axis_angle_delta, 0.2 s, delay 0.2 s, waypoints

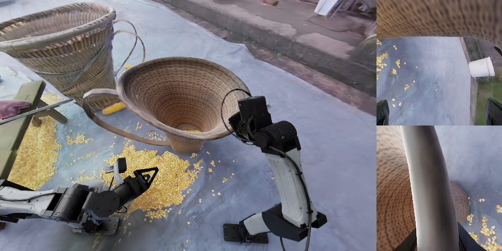R 322 -247 433, 76 3 -65, -51 -60 -62, 24. L 121 64 367, 75 -59 -31, -3 -49 87, 80. Camera -86 -66 900, 63 1 -77, 5 -100 2

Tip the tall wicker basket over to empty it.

right position: -0.8 -4.8 -1.1; rotation: 0.45 0.02 -0.89 10.4; gripper: 0.0
left position: 0.0 0.0 0.0; rotation: -0.79 0.39 -0.48 0.1; gripper: 8.0
